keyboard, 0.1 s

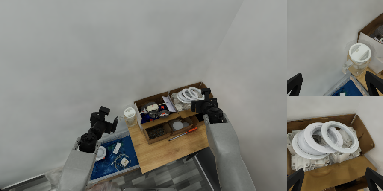R 343 718 445, 8 62 78, 99 -15 1, 89. L -188 696 339, 17 52 84, 94 16 -29, 89. Base. Camera 998, 0 83 56, 100 0 0

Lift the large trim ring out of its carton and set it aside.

R> a6 r3 w4 i1 q2 x6 L> d3 r2 i1 e1
